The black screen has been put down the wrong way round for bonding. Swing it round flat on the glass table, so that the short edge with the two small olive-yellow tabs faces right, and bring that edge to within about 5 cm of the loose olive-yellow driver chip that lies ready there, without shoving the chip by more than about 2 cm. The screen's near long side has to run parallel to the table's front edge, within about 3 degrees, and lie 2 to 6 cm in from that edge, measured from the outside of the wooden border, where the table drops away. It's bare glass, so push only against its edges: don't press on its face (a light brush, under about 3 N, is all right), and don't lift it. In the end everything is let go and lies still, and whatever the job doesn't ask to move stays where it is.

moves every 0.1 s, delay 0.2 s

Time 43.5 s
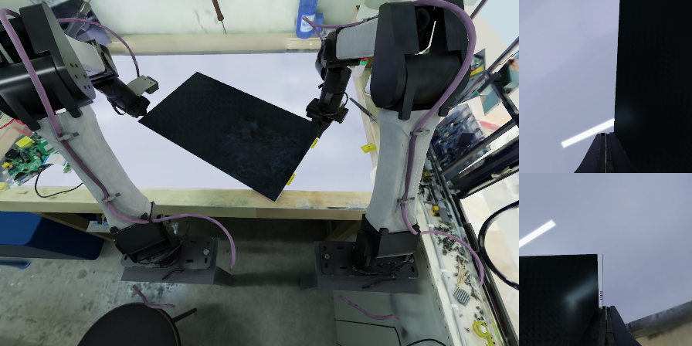C561 R540638356493597477586494449000 L399638383497593536584522450000

R514508512503491497500 L514515455490491496500
R514509511503491497500 L515515455490491496500
R515508511503491497500 L516515455490491496500
R515508510503491497500 L517514455491491496500
R515509510503492497500 L517514455491491496500
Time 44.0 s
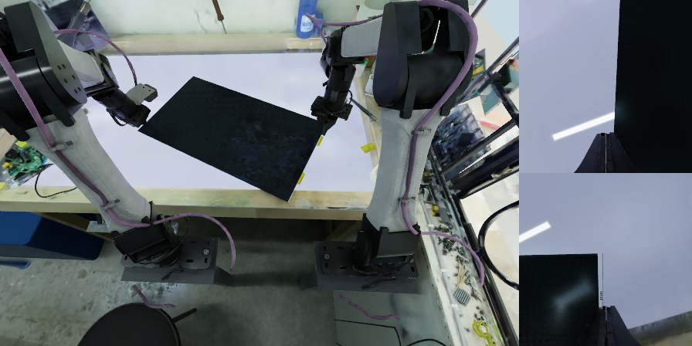C561 R544638359495598479590495456000 L401638374495593536588521458000

R515509510502492497500 L518514456491492496500
R515508510502492497500 L518514457491492496500
R515509510502492497500 L519514457491492496500
R515509509502492497500 L520513457491492496500
R515509509502492497500 L520513457491491496500
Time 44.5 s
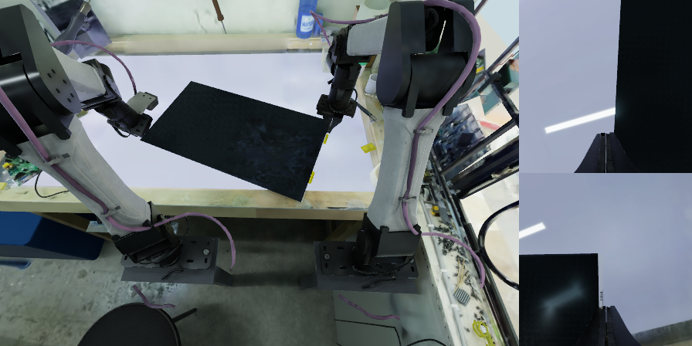C561 R548638361497598481593496464000 L405638364492593537591521465000

R515509509502492497500 L521513457490491496500
R515509510501492497500 L522513458491492496500
R516509510501492497500 L523512459491492496500
R516509509501492497500 L524512458491493496500
R515509508501492497500 L524512459491493496500
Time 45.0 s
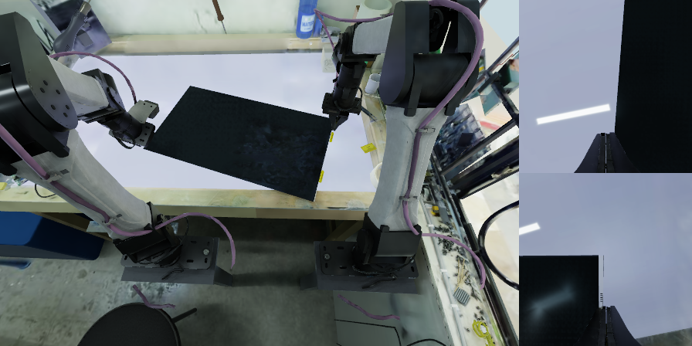C561 R553638364499599483596496471000 L409638355490593536594520474000

R514509508500492497500 L524511461491493496500
R513509508500493498500 L523511464491493496500
R511509507500494498500 L521511467491494496500
R508509504500495498500 L517511471492496496500
R507509503500496498500 L515511472492496496500
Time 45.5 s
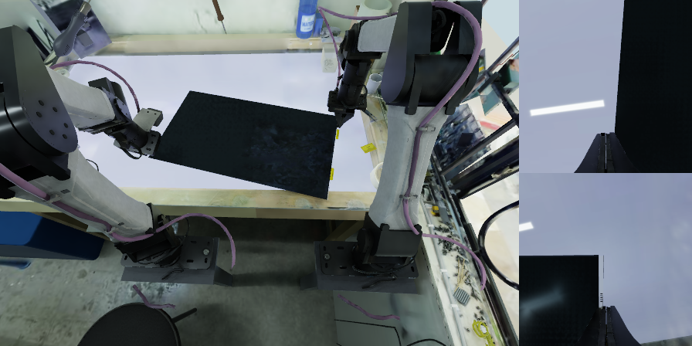C561 R557638367501599485597496478000 L414638348488593535596520480000

R506509504499496498500 L515511473492497496500
R507509504499496498500 L517511472491497496500
R508509504499496498500 L517511472491497496500
R508509504500497498500 L518511472491497496500
R507509503500497498500 L516511473491497496500
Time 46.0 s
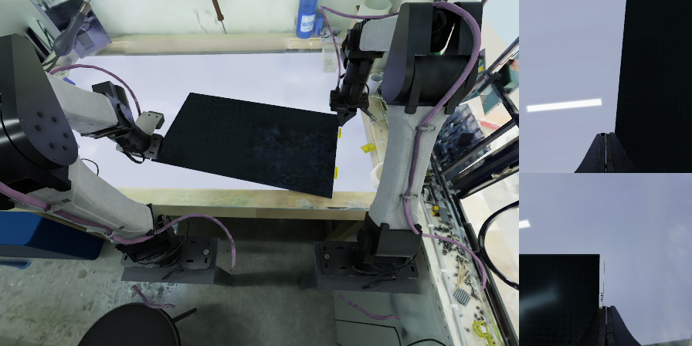C561 R558638368502599485598496482000 L416638345487593535597520484000

R505509503 L514511475491498496500
R504509502 L513511477492499496500
R504509502 L512511477492499496500
R504509502 L512511477492500496500
R503509502 L512511478491500496500
